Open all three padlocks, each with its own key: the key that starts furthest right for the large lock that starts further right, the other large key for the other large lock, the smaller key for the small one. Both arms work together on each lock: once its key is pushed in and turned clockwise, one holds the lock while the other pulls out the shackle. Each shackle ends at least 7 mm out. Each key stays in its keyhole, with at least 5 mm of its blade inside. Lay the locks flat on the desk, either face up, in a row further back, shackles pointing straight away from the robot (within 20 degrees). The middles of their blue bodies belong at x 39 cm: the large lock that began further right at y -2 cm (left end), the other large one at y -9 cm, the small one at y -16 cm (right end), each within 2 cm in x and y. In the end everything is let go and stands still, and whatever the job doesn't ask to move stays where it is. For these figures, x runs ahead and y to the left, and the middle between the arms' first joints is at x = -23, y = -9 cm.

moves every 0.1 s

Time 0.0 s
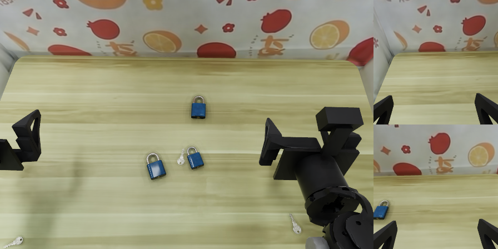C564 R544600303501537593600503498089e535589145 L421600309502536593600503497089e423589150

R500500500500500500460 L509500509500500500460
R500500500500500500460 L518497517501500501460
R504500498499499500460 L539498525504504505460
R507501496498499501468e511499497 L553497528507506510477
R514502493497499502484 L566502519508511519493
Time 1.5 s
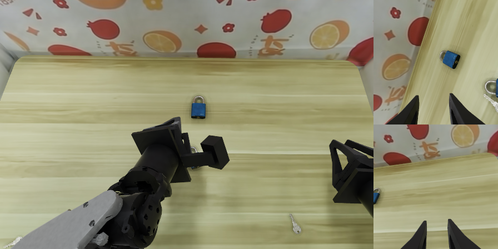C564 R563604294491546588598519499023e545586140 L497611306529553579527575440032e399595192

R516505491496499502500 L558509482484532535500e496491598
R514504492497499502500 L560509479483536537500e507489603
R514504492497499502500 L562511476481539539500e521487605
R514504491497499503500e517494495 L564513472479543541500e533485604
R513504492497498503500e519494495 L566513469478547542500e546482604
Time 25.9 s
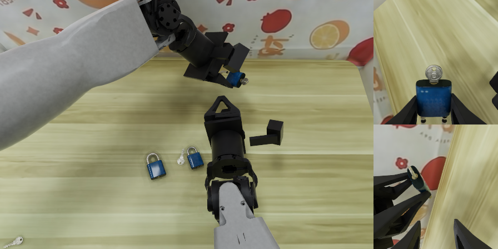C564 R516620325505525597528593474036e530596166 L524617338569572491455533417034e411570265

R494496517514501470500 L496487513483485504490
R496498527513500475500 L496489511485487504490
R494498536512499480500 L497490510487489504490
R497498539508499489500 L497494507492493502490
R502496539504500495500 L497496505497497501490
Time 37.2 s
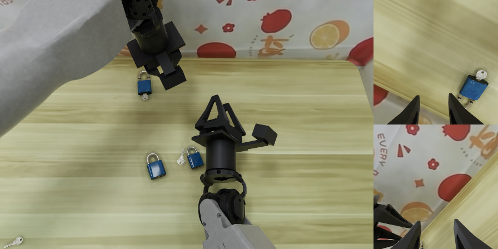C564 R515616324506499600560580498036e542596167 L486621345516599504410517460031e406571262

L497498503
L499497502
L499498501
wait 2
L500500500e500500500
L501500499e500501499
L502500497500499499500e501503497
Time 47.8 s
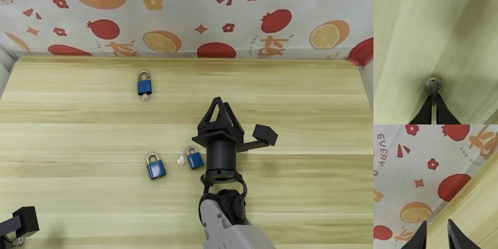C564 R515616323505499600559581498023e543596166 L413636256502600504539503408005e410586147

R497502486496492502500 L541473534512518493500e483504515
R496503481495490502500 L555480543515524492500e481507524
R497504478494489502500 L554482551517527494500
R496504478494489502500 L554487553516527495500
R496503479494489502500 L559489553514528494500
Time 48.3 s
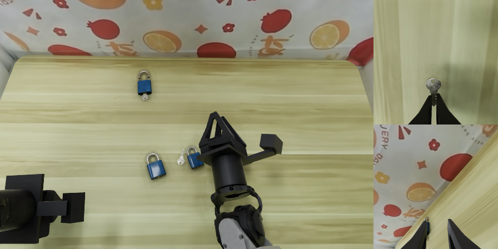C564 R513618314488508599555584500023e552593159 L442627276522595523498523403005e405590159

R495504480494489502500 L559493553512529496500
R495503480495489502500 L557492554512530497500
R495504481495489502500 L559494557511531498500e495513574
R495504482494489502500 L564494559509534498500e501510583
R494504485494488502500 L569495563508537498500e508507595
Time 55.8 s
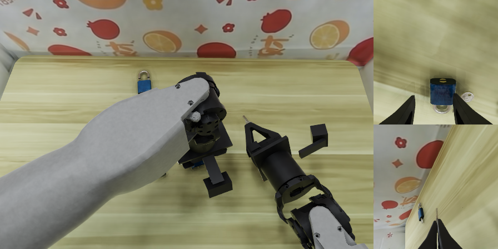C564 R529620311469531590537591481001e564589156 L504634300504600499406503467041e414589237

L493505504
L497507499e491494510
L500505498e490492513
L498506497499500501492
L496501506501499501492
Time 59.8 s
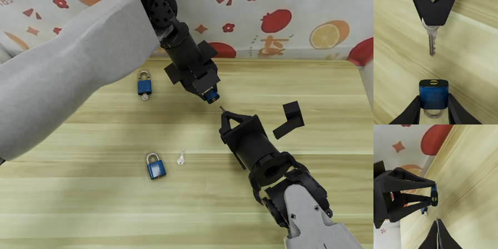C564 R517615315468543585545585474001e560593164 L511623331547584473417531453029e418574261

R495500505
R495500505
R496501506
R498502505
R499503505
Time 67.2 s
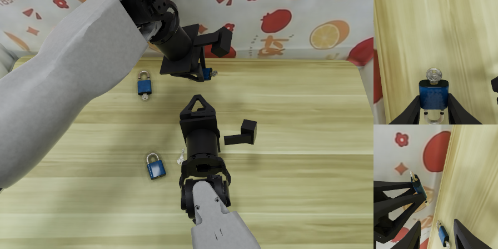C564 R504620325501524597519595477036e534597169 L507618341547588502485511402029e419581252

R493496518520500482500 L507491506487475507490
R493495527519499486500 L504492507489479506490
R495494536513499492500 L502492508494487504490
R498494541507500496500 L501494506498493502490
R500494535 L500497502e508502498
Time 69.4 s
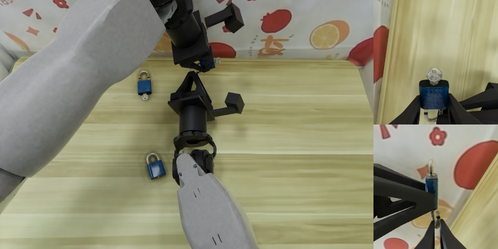C564 R501618343502500600537593500006e533599186 L508615345539592504512499401029e427580254

R493503499
R490504498 L501499498
R492503499 L502499498
R495502499 L502499498
R496502499 L503498498
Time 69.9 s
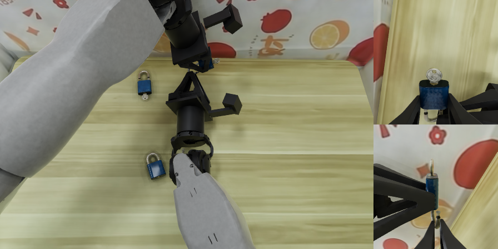C564 R500618343503499600537593500006e532599187 L507615345538592504512500401029e427580254

R497502499 L503498498
R496502499 L503498498
R496502499 L503498498
R496502499 L503498498
R497502499 L503498498
R497502499499499500514 L503498498
R496502499499499500514 L503498498
R496502499499499500513 L503498498
R497500498 L500499506
R497500498 L498499506
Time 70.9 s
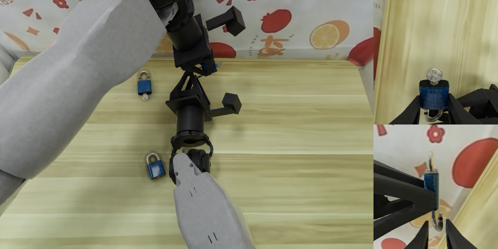C564 R500619343503501600537593499019e532599187 L508615343540592501511496401029e427580254

R498500498 L498500504
R499501498 L499500502
R500501486500500500519
R500501473500500500519
R499501461501500499511 L499501502502510502490
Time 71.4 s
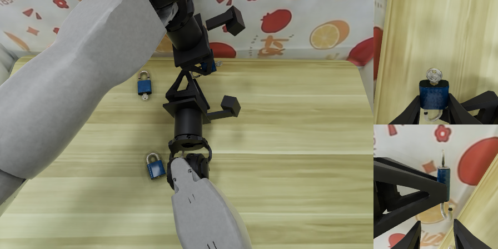C564 R498617339502499600537593500036e533599183 L509615343539592502509498400029e427580255

R501507455 L498502502503520504490
R503507464500499498500 L497502504505530506490
R503503475 L493500509507533506490
R503500485 L491500511508535507490
R503498489501500499500 L492502509507535507490
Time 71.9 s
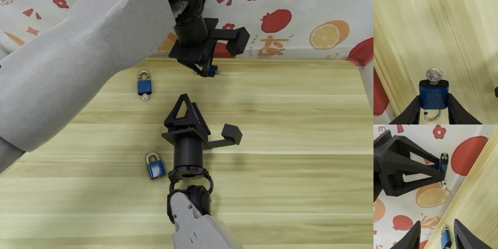C564 R498618326501499600539592501037e536597172 L508618344528596493455507411029e425573263

R502499491 L494504507507535507490
R501502489500499499500 L494505507507535507490
R501502490 L494506507507535507490
R501501492501499499500 L494507507507535507490
R501501493 L495510507507532507490e498483516
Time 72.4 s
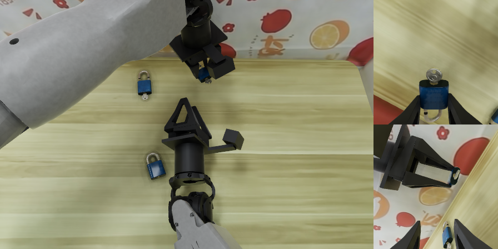C564 R498617323499497600540591503037e537597169 L506623346511599491410507456029e426566271

R501501494 L496511506506530506490e498484514
R501501494500500499500 L495512507505526505490
R501501495 L495514508505522504490
R502501496 L495521506504516504490
R502502496 L498526502502512503490
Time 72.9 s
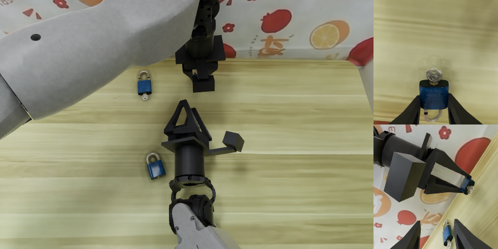C564 R498617322499497600541591503037e538597168 L505631348502600497400502495029e426562275

R502502497 L499520501501506502490
R502502497 L501513500e502495504
R502501498 L501507501e499494505
R502502498 L500503503
R501501498 L497501503500499500519
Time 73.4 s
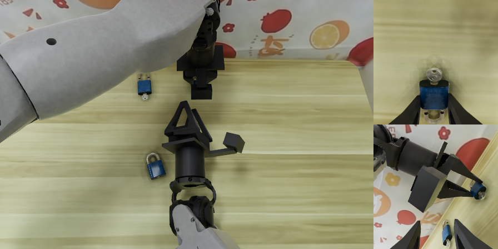C564 R498617321499497600541591503037e538597168 L505637348501600498400501499029e428561276

L498501501500500500519
L499501500500500500518
hold
hold
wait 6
R500500500501499499495 L499488500499497499500
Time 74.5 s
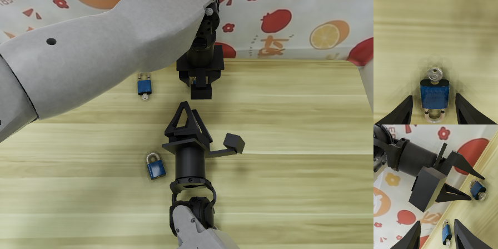C564 R498617321499497600541591503036e539596167 L505637348501600498400501499046e427561276

R501500500501499499495 L498477500498495498500
R503500500501497498500 L495473500496486493478
R504499500501495498500 L491476500494477490478
R506499501502493497500 L485484499492471488488
R507498501502493497500 L484491496491470488500
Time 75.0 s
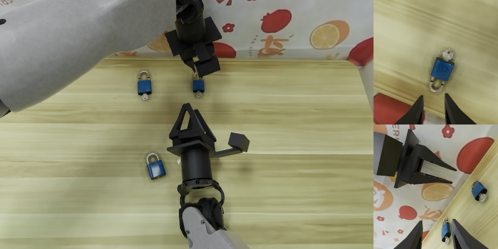C564 R500618320492495600544589508032e544596167 L504622350520598493408516464023e420562274

R507497502502493497500 L485499491490470487500
R508496502503493497500 L486501490490470487500
R508496502503493497500 L487500492490470487500
R508497503503493497500 L489498493490470486500
R508495504503493497500 L490499493491470486500
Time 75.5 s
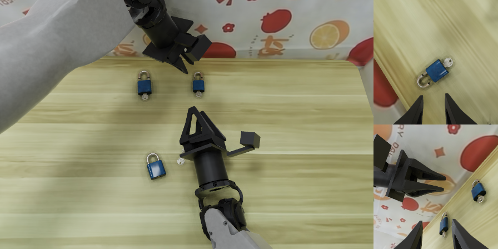C564 R503618319480493598547587516032e553595168 L499620348547588494446523419023e410571263

R508494505503493497500 L489501492490470487500
R509495505503493497500 L488503491490470487500e495529459
R509494504503493497500 L489503491490470486500e500530456
R508494505503493497500 L491503491490468485500e504530453
R508495505503493497500 L494503488488468484500
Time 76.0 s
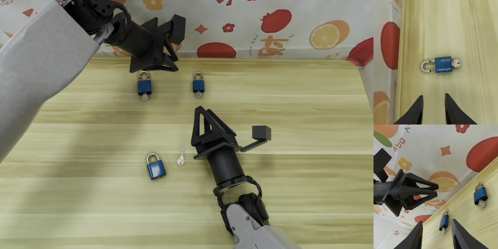C564 R506617319468491594548584525032e562594170 L491618348564575512500516401023e407583245

R508495505503493497500 L495503487488468484500
R509495505502494497500 L495503488489468485500e524528448
R509496504502494497500e513497507 L495503489490468485500e535527446
R508495504503493497500 L497502489489468484500e546525445
R506495504503494498500 L500502488489471484500e551520449
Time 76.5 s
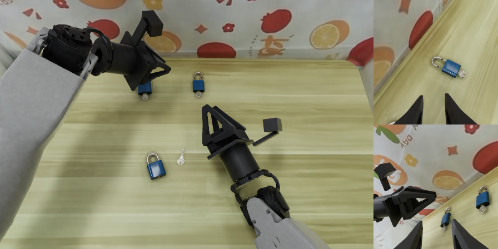C564 R509615319458489590548581532032e568592172 L486618347568565535547497412023e416593225

R506496504502495497500 L501503488491474486500e553514455
R505496504502496498500 L504502490494481489500
R504496504502496499500 L505501492495487492500
R502497504 L504500496497494496500
R502497504 L500497501
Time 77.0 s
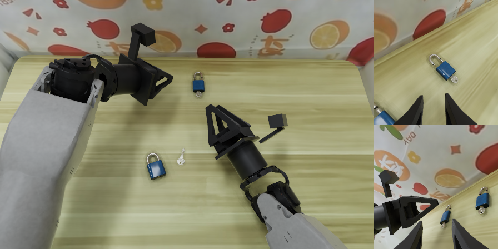C564 R511615319452489587549579537032e573591174 L487620342565559547570478431023e434598209

R501497504 L498497502
R500497504 L498498502
R501497503
R501498501
R500500500
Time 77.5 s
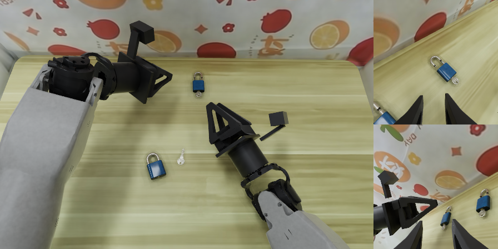C564 R511614320452488587548579538032e573591174 L487619342565559548570479432023e434598210

R499499500e500500500
R496496500502499498500e499500501
R492492499505498497500e499501502
R487488498508496495500e498501504
R483483497511495494500e497502506
R478480495513493493500e496502507
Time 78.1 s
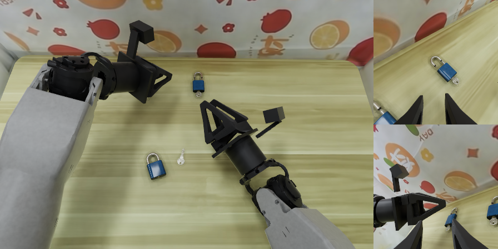C564 R506610319445483582552569550032e573591176 L487619343565559548570479432023e434598210

R473478492515492492500e495503508
R470477490517491491500e495503509
R467476487519489490500e494503510
R465477485520488489500e494503511
R463479482521487488500e494503512
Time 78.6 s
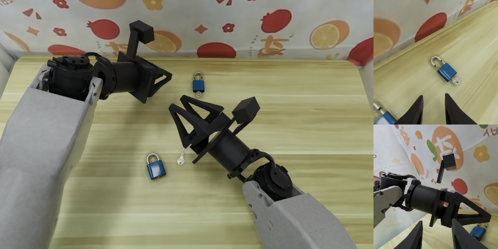C564 R491600313426474562551539577032e571593180 L487619343565559548570479432023e434598210

R461483477522485487500e493503513
R461487474523484485500e493503513
R463492473524483484500e493503514
R464497472524483483500e493503515
R467504472524483482500e492503515
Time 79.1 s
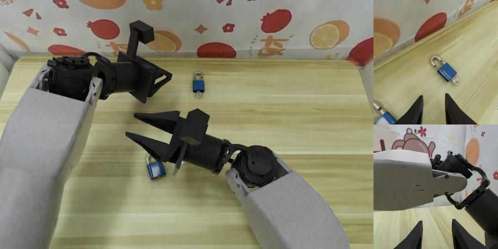C564 R472598299405483526528490596032e569594187 L487619343565559548570479432023e434598210

R471510471524481481500e492502515
R476516473523481480500e492502516
R482520477523482478500e492502516
R488524481522482477500e492502516
R493527485522482477500e492501516
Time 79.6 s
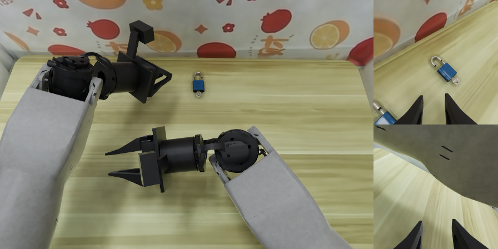C564 R463610286403522492482452586032e566595194 L487619343565559548570479432023e434598210

R499529491521483476500e492501516
R506528497520484476500e493501516
R511527503519486475500e493501515
R516525509519487475500e493500515
R519521512518488476500e493500514
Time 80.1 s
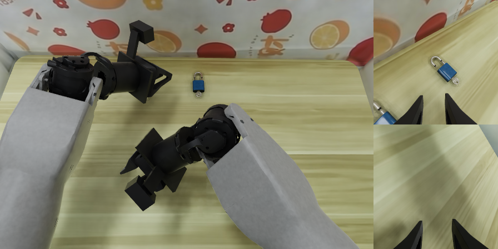C564 R470626286428568483437448558032e563595201 L487619343565559548570479432023e434598210

R522516516516489476500e493500514
R524512519515491477500e493500513
R524508522515492478500e493500513
R524504522513493479500e494500511
R523501520512494481500e495499510
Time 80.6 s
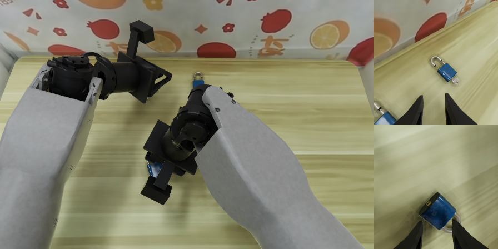C564 R483633294462592492414468539032e561595207 L487619343565559548570479432023e434598210

R520497520511496484500e495499509
R518495518509497485500e496499508
R515495515507497487500e496500507
R510494513506497491500e496500506
R507495510505498493500e497500503
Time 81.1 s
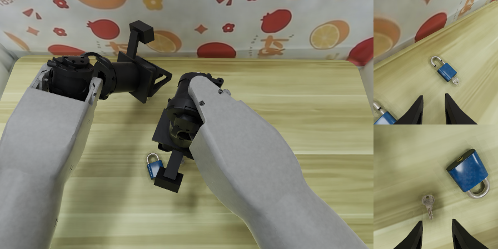C564 R494631303489599505406488531032e560594210 L487619343565559548570479432023e434598210

R504497505503499496500e498500502
R499498501e499500501
R498498500
R498499500
R498499500
R498499500
R498499499
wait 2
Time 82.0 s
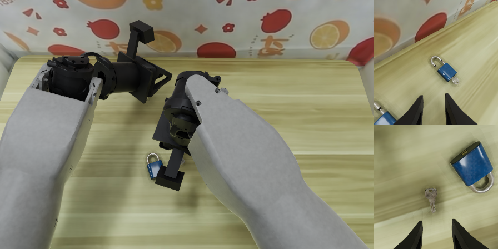C564 R495631303491599507405489530032e560594212 L487619343565559548570479432023e434598210

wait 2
R501505500497499495500
R502510501493498491500
R499510502495499494500e510491526
R498506504e522489524
R506504505
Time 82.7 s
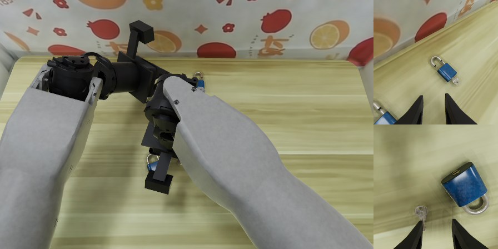C564 R490634301496600500404496526032e561592218 L487619343565559548570479432023e434598210

R514504508501502497500
R505505503e516491512
R500505499e519490515
R505501503
R511498508
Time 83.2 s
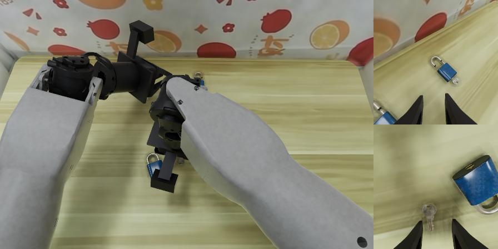C564 R494636303498600501404498527032e567589222 L487619343565559548570479432023e434598210

R505499504
R502501501
hold
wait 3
R501502499500500500495
R502505497500500500495
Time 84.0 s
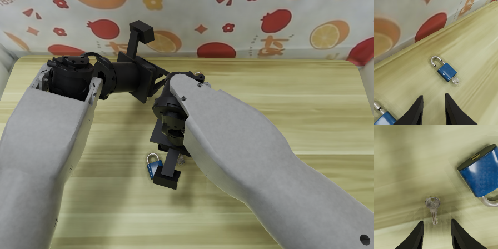C564 R495636303499600501404499528029e568589223 L487619343565559548570479432023e434598210

R503506496500500500492e514493506
R503506497500500500495e517491510
R505503501
R505503503
R503505501
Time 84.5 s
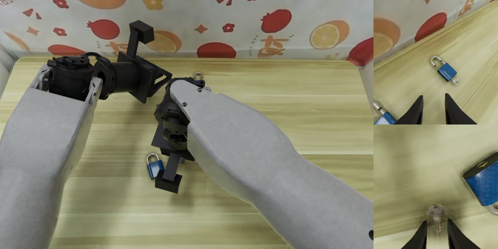C564 R495638302499600501404499528022e572586225 L487619343565559548570479432023e434598210

R502508501e510492510
R502507501500500499495e510492510
R503506502500500500495
R503506501500501500492
R502506500500500500492
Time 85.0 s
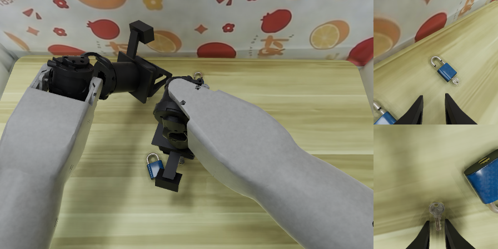C564 R496638303500600501404500528014e574584228 L487619343565559548570479432023e434598210

R501505500500500501493
R499505500500500501495
R499505500500500501495
R498505500500500502495
R498505500500500502495
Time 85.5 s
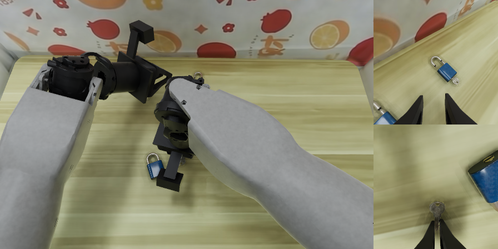C564 R496638303501600501404500528006e575584228 L487619343565559548570479432023e434598210

R498505500500500502495
R498505499500500502495
R498505499500500502506
R498506499
R500505498
R500505498
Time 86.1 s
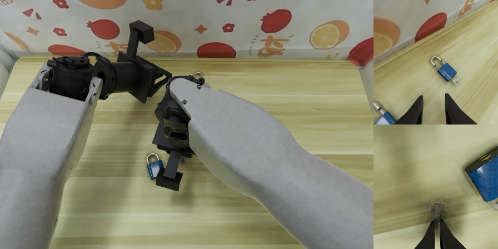C564 R496638303499600502404499528005e574584228 L487619343565559548570479432023e434598209

R500505498
R500505498
R500506498
R500505498
R499495499500501500500 L499500498500500499500
R498484500500502500500 L497500497500499498500
R487471506502509502500 L484500486497497489500
R474464512504515505500e492495519 L472500474495494481500
R463467520507519507500e485496522 L461506462493492475500
R460471525508519508500 L462508455492492472500
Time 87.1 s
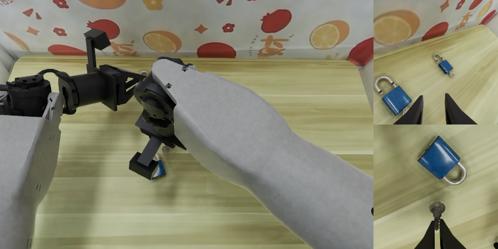C564 R488627308496600507413493549006e571583233 L472616335574542552567456440023e434598199

R459478525509518510500 L463507455492491470500
R457483521509517512500 L464505458492491471500e505498457
R458488519510515513500e479505501 L466502461492491470500e503497462
R459490518510513514500e480506499 L465503463492492472500
R466494515508509513500 L469505471493492476500
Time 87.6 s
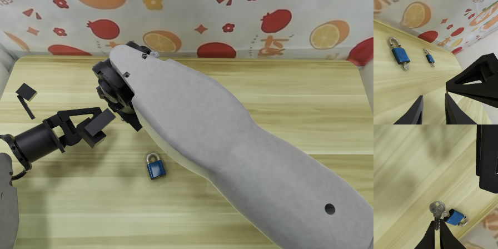C564 R468618321480594529433465566006e560586235 L451617317578511561544420459023e437598181

R471494515507507513500 L483503479494493477500
R480498507504504510500 L506501495496497484500e502499491
R489503500501502505500 L515501507498498491500e493500498
R496504497 L513502508
R500503499 L502502507
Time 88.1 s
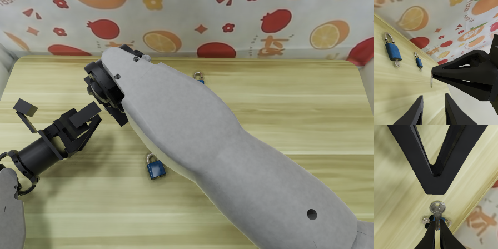C564 R461617324472589536441455567006e556588233 L453617316576499565528411465023e439597178

R500501499 L504500505e484501499
L505501504e478501496
R499501498 L502501500
R499501498 L497503500
R499501498 L499502500
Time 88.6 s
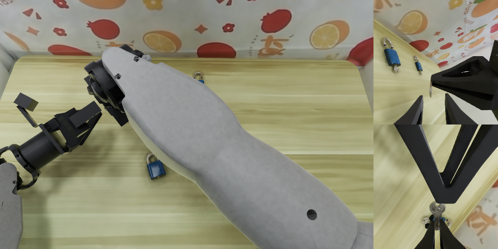C564 R461617324472589536441455567006e556588233 L453616318576498565529411464023e433598178

L501502499
L501502499
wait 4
L504503501
L508505501
L511504504e487501500
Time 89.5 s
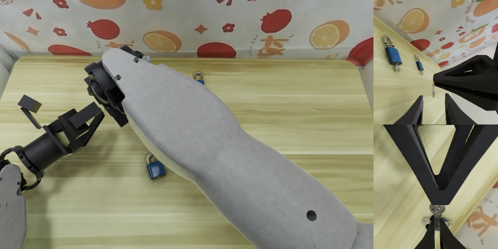C564 R461617324472589536441455567006e555588233 L455617319576498565529411465023e433598178

L511501507e483501502
L505500504
L495502504
L498500502500500501477e489500501
L499499502500500500477e490500501
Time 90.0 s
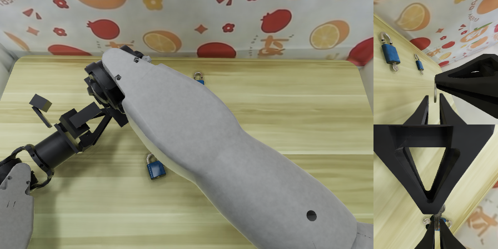C564 R461617324472589536441455567006e555588233 L459619319576499565528411465006e429598178

L498499500500501501489
L498500500
hold
L498499500
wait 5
R501500501500500500514
R501500501500500500509
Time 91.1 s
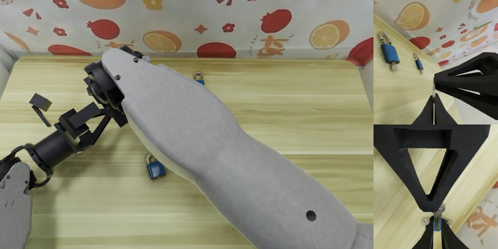C564 R461617324472589536442454567012e555588233 L458618319576499564528411465001e427598178

R500500500500500500506
hold
hold
hold
R505490494500498499540
R509479487499496498540
